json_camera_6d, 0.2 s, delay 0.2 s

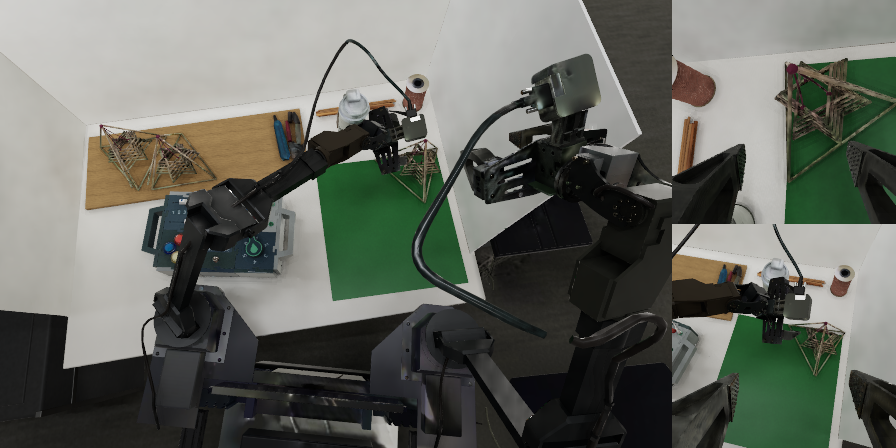R 209 -101 481, -25 -43 87, 94 -32 11, 68. L 160 -202 902, 57 -12 81, 19 98 2, 65. Camera 995, 1 -31 -95
{"right": {"position": [0.209, -0.101, 0.481], "rotation": [-0.235, -0.844, -0.482, 0.940, -0.323, 0.108], "gripper": 0.068}, "left": {"position": [0.160, -0.202, 0.902], "rotation": [0.803, -0.140, -0.580, 0.187, 0.982, 0.020], "gripper": 0.065}}

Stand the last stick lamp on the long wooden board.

{"right": {"position": [0.209, -0.101, 0.481], "rotation": [-0.235, -0.844, -0.482, 0.940, -0.323, 0.108], "gripper": 0.068}, "left": {"position": [0.181, -0.207, 0.931], "rotation": [0.801, -0.162, -0.576, 0.217, 0.976, 0.026], "gripper": 0.051}}
